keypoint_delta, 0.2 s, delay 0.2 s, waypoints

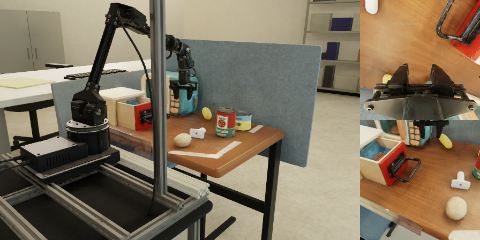R 10 224 1021, -5 100 3, -97 -5 23, 32. Camera 321, 0 29 96, 100 0 0

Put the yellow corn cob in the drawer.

R556531535526497540490499520
